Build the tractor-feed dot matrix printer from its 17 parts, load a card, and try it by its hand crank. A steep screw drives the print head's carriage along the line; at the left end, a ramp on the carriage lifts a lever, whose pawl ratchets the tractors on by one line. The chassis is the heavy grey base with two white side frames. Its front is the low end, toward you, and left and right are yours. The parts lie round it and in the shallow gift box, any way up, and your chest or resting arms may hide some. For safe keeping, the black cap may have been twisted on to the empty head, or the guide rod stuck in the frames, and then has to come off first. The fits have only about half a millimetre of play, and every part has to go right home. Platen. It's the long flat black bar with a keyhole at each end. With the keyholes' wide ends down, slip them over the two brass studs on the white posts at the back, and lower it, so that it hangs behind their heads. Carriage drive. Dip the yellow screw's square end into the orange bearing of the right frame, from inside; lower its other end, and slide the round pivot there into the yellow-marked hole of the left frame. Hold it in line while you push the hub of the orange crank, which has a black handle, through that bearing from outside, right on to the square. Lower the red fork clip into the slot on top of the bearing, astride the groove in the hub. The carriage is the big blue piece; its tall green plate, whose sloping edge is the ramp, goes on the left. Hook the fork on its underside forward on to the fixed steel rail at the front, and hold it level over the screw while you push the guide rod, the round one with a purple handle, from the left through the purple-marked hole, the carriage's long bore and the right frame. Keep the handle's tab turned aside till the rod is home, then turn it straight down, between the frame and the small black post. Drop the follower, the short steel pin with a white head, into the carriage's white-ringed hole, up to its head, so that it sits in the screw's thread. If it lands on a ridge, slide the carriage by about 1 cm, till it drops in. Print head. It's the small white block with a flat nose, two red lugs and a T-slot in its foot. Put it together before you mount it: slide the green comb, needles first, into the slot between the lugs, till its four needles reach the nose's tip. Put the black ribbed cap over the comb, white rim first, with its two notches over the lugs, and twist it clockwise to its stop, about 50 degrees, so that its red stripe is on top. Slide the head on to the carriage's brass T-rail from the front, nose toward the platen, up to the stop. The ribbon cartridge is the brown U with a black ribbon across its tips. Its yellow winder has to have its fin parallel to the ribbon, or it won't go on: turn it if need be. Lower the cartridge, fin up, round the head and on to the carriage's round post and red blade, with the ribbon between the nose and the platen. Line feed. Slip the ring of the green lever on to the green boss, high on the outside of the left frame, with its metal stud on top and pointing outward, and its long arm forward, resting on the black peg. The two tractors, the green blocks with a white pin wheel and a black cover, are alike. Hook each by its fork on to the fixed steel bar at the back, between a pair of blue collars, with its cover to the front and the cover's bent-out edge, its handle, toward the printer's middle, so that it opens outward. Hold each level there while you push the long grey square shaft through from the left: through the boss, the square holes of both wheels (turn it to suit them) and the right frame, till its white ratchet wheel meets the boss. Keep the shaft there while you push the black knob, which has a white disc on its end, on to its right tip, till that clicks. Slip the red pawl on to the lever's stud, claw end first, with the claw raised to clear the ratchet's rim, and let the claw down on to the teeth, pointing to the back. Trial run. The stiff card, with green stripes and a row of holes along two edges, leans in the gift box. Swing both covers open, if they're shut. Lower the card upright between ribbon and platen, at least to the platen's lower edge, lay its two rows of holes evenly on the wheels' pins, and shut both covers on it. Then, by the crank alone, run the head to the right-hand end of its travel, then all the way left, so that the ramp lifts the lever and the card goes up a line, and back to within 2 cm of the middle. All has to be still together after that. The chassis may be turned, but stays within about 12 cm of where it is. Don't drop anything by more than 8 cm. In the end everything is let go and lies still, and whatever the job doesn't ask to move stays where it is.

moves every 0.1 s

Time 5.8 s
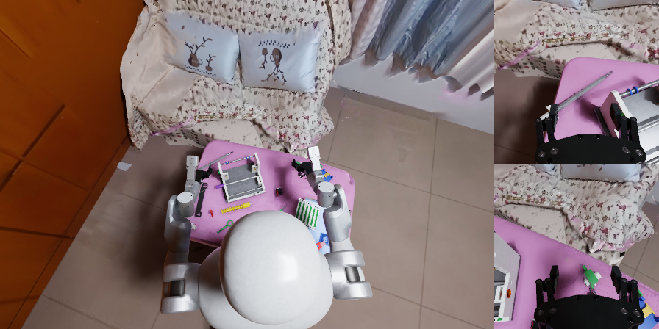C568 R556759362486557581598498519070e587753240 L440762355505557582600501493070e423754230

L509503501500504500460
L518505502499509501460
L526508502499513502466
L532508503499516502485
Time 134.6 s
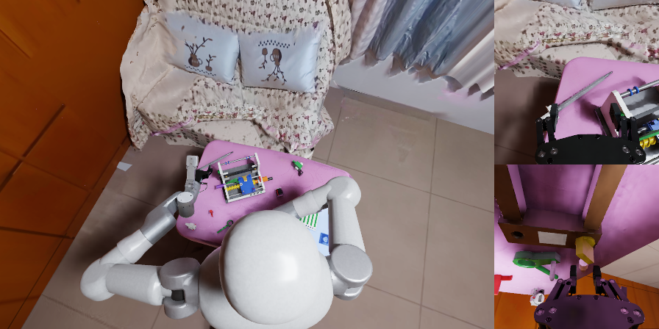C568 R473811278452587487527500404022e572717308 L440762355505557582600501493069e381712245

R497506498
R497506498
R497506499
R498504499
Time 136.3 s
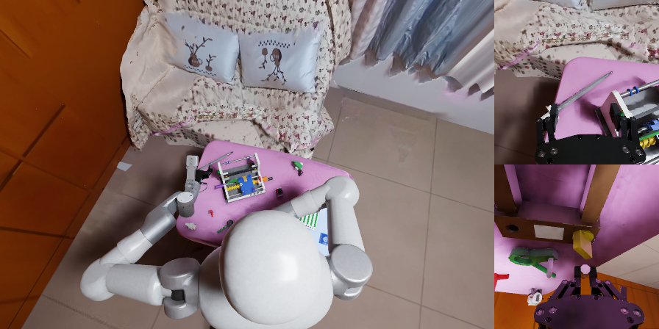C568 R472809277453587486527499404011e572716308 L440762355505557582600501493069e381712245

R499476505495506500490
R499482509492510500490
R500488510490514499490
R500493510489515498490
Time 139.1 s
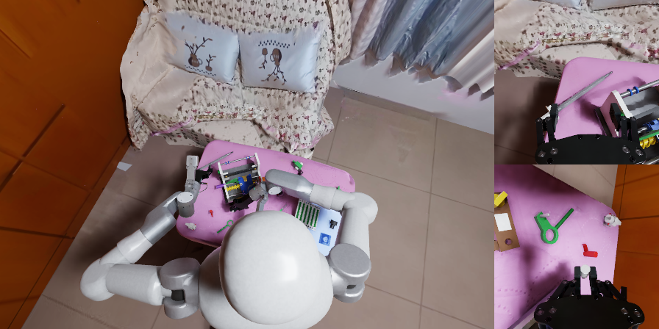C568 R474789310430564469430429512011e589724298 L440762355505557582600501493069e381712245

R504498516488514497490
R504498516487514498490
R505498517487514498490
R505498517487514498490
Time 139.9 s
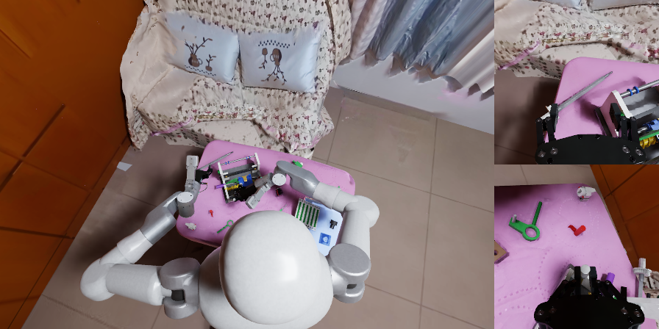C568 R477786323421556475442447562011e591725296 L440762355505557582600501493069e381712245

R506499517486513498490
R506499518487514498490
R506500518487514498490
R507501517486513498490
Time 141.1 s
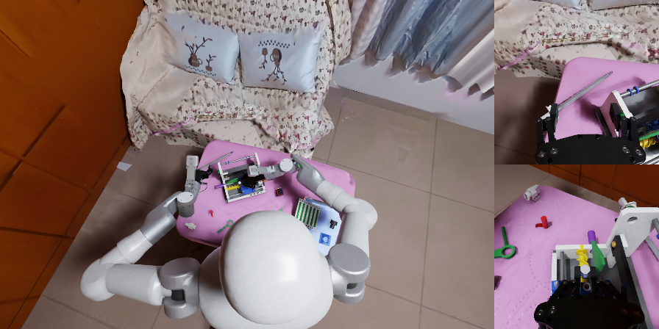C568 R483786342414550488482494598011e591728295 L440762355505557582600501493069e381712245

R503508507495505499490
R502507505496504499490
R501506503497502500490
R501508501
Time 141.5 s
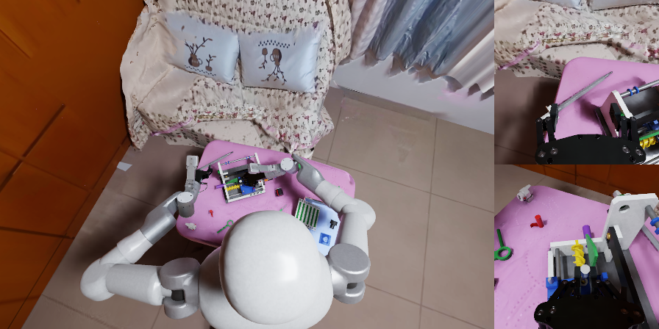C568 R484789344414550489487498599011e590729294 L440762355505557582600501493069e381712245

R501508500
R501508499499501499490
R501506499
R500504498
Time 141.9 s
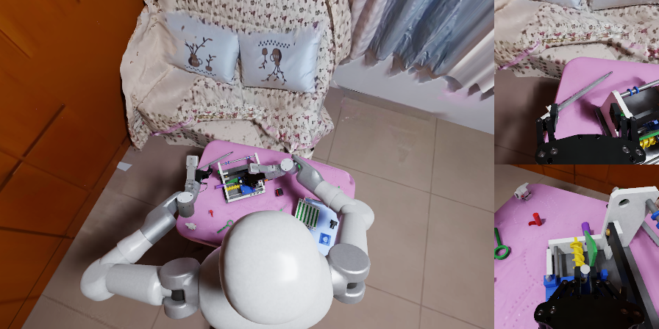C568 R484791345414550490488499599011e589729294 L440762355505557582600501493069e381712245

R500502498
R501502498
R501502498
R501503499
R501503499
R501502499
R501502498
R501502498
R501502499
R501502499
R501502499
R501502499
R501502499
R501502499
R501502499
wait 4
R501502499
R501504498499499499490
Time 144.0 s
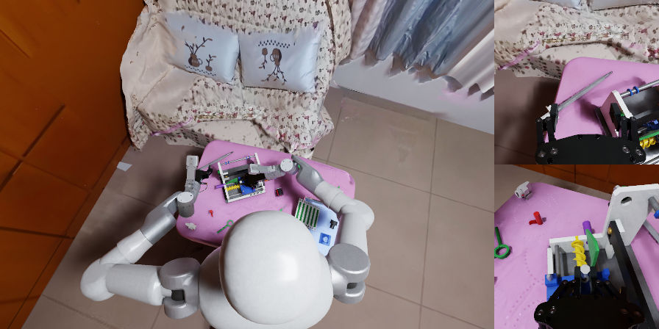C568 R485792344414550489487500599011e589729294 L440762355505557582600501493069e381712245

R501505499
R499503500
R499503500
R499504500
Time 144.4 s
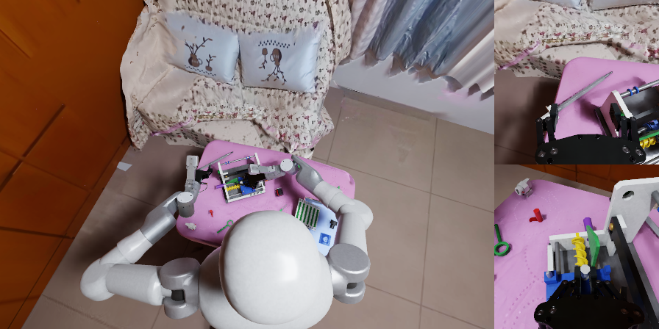C568 R485793344414550489487500599011e588730294 L440762355505557582600501493069e381712245

R499505500
R499505499
R499502499
hold
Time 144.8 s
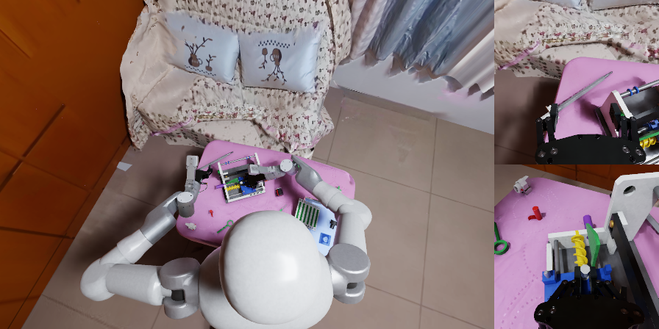C568 R485795344415551489487500599011e587730295 L440762355505557582600501493069e381712245

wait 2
R499500499501499501514
R499500500500499501513
R500500500500500500511
hold
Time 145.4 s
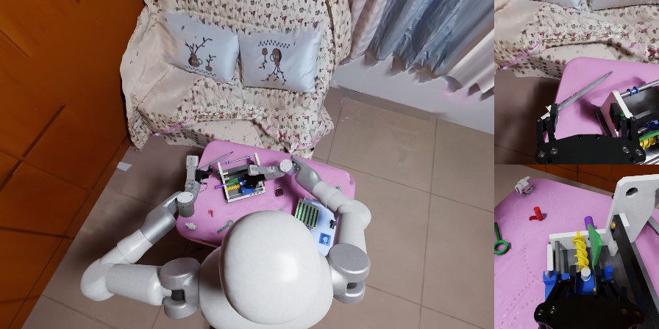C568 R484795344414550488486500599023e586730295 L440762355505557582600501493069e381712245

hold
hold
hold
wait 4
R500493500 L499504495499503502468
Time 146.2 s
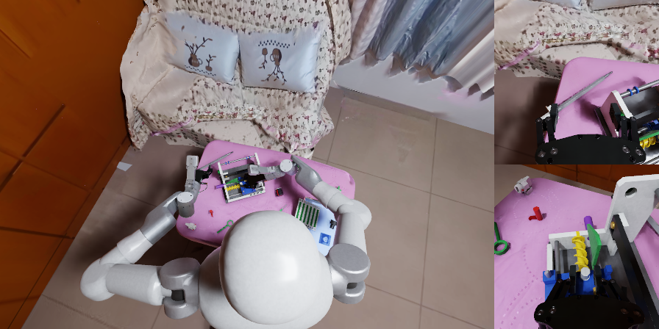C568 R485795344415551488486500599023e587730294 L440762355506557582600501492064e381712245

R500486500 L498508491498507504468
R502473502500502501500 L495514484496512508478
R505464503500504501500 L493517481496515509495
R505475503 L493512487497509506500
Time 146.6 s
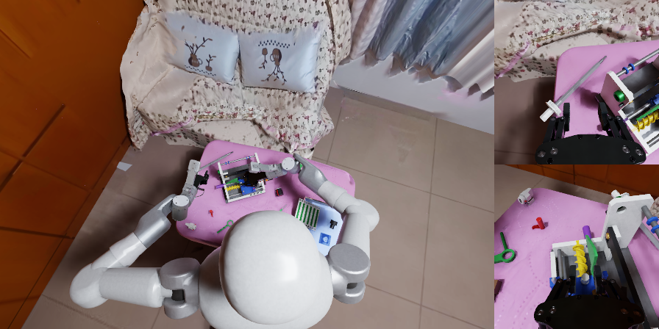C568 R486785344414550491489500599023e594727293 L440766349514561578596510475038e379706241

R513480503501507501540 L492513486496508506500
R521478503500514501540 L495515483496513508500
R519485502499510501535 L492512487497509506500
R520488501499510501515 L492512486496509506500
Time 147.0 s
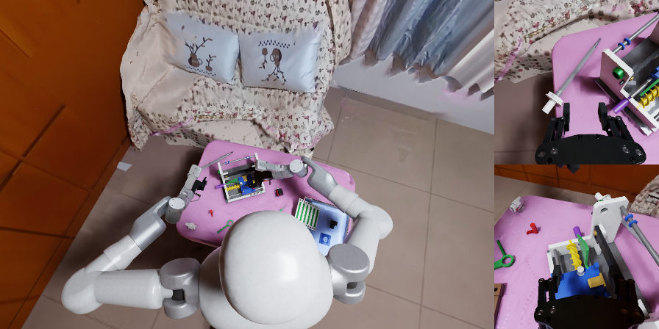C568 R492778345413549504504500600066e603725287 L438771344520565573590517460038e377701238

R526485505499516501506 L493514482496513508500
R521490503500511500500 L492510487497508506500
R521494503500511500500 L492510486496509506500
R527491508499517501500 L494513481495514508500
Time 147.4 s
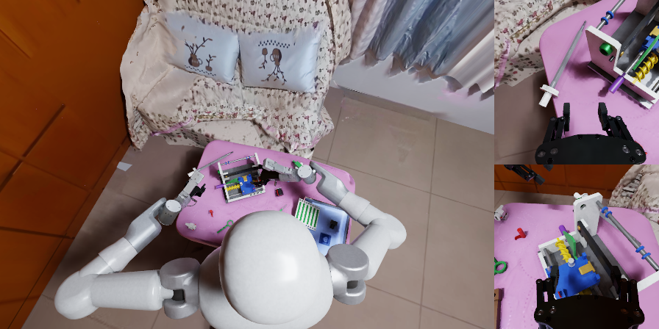C568 R502773348415549521524501597069e612723280 L437775338526571565580522444038e377696236

R536492511499520500500 L489514479495515510500
R534493510499519499500 L490513479495515510500
R533494510499518499500e516496475 L490512479494515510500
R533494510499518499500e514496476 L490512479494515509500
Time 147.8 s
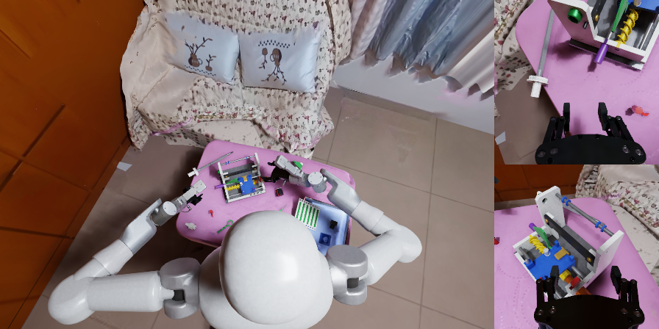C568 R516770353425550543550501586069e620720270 L434780329529579553561527425038e376692234

R532494509498519500500 L490511480495515509500
R532493508498519499500 L490510479494515509500
R532493508499519498500 L491509479494515509500
R531492507499519498500 L491509480495515510500
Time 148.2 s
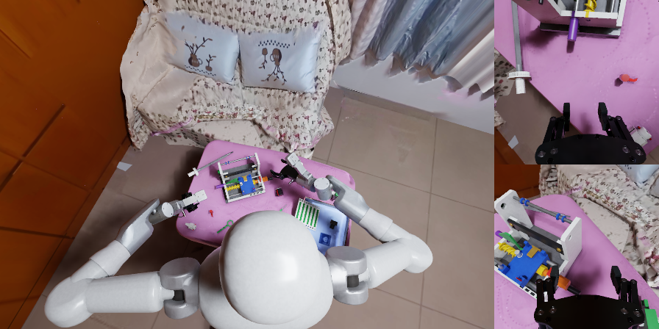C568 R530767357441552562573501568069e625717263 L430785320529587540538528412038e376690233

R530492506499519499500 L492509479494515510500
R530491507499518499500 L493508479493515509500
R531490506498518498500 L493507480494515509500
R531489506499519498500 L494507481494515509500
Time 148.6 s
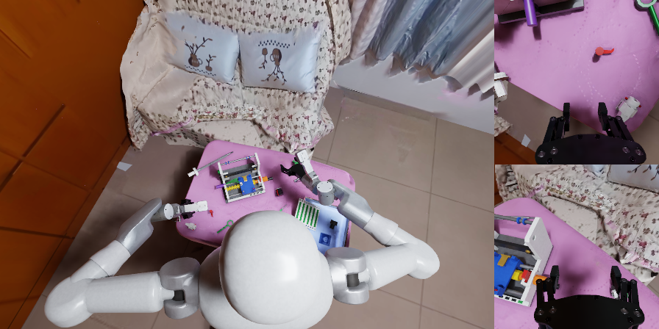C568 R543764360462555575589500545069e627714259 L427789311522594525513523403038e376690233

R530488505499519498500 L495507479494515508500
R528490504499517499500 L496506481494514508500
R516492503500510499500e499505496 L497504488496508505500
R512494502500508499500e498507497 L498503488496509505500
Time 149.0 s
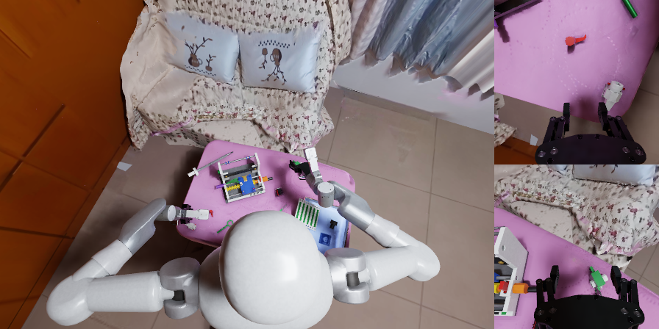C568 R553760362480556580597498525069e627715258 L424791304516598515494516401038e376692234

R513495502499508500500 L495505484495513507500
R509496502499506500500 L499504489496509505500
R503498501 L499503490497507504500
R498499500 L498502490497507505500
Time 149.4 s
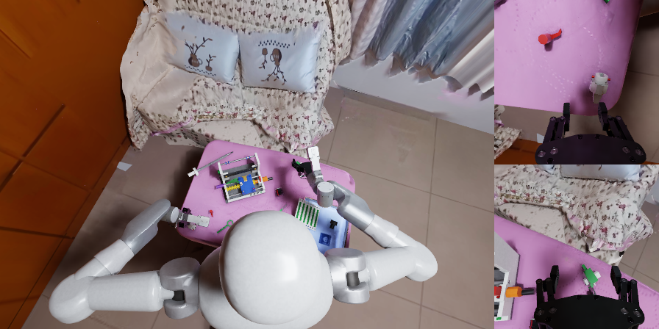C568 R556759362486557581598497519069e627716258 L423792299509599508479509403038e376693235

L498503490496507504500
L500502493497506503500
L499502495499504502500
L499501495499504502500
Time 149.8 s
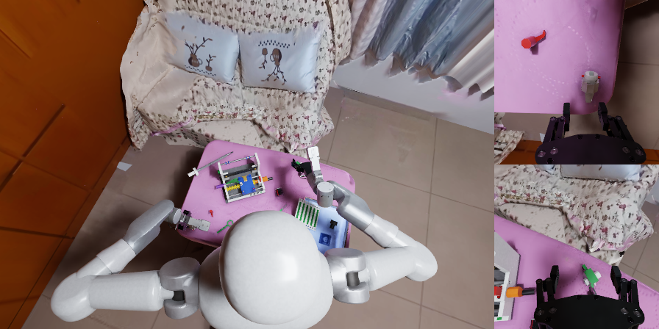C568 R556759362486557581598497519069e627716258 L422793296505600504472505404038e376695235

L498502493498504503500
L498502492497505503500
L500502494498504502500
L500501498
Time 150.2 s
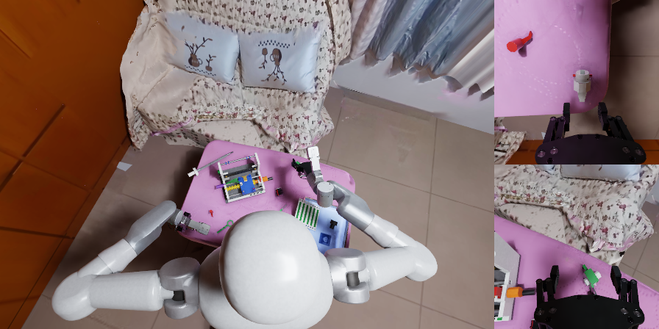C568 R556759362486557581598498519069e627716258 L421794294502600501466502406038e376695236

hold
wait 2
L500507499
L500513500
L501520499
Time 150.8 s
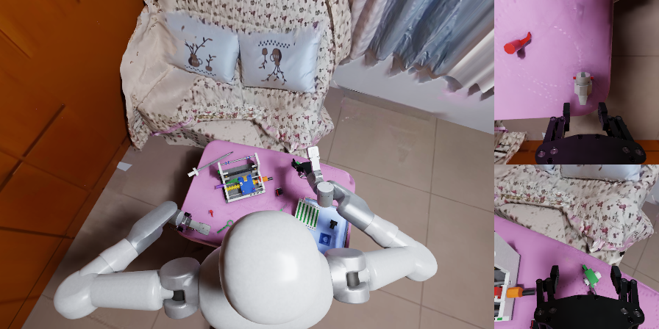C568 R556759362486557581598498519069e627716258 L421797294501600502466502406038e377697237

L501522499
L501518498
L500514498
L500512498
